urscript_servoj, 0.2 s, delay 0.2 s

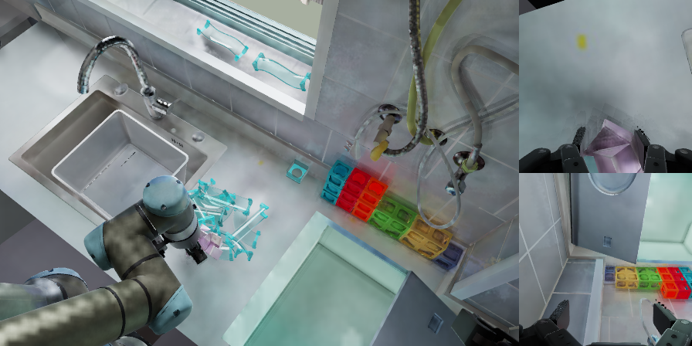R joints 44 -126 109 -96 -71 -42, 377 -285 628, 48 -3 -87, 1 100 -3, 88. L joints 72 -103 148 -135 -91 1, 305 250 237, -1 0 -100, 31 95 0, 53. Camera 166 -47 1156, 39 27 -88, 56 -83 0
servoj([0.7660, -2.2043, 1.9110, -1.6839, -1.2448, -0.7281]) # right
rq_move(0) # right
servoj([1.2632, -1.7969, 2.5847, -2.3633, -1.5858, 0.0214]) # left
rq_move(99) # left

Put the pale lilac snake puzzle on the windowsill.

servoj([1.2256, -2.0148, 2.4478, -2.0140, -1.5856, -0.0155]) # left
rq_move(215) # left
